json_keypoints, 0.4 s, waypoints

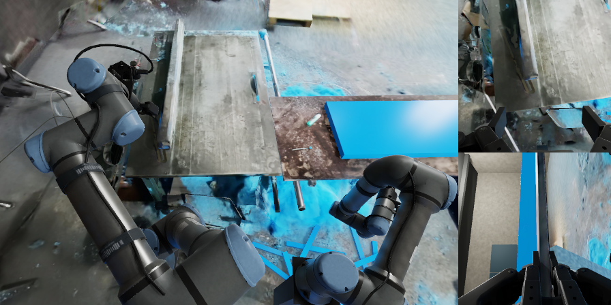R 509 -717 666, 89 -45 -1, -1 0 -100, 13. L 375 360 1088, 46 -2 -89, 1 -100 2, 88. Camera -179 24 1732, 56 4 -83, 10 -99 2
{"right": {"points": [402.1, -663.2, 666.7, 509.3, -717.4, 682.5, 509.0, -717.4, 649.2]}, "left": {"points": [319.8, 361.7, 1194.7, 375.5, 305.8, 1089.6, 374.8, 413.3, 1087.0]}}

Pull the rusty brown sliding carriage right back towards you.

{"right": {"points": [381.1, -665.7, 666.6, 488.0, -720.4, 676.1, 487.9, -720.4, 656.1]}, "left": {"points": [319.8, 361.7, 1194.8, 375.5, 305.8, 1089.6, 374.8, 413.3, 1087.1]}}
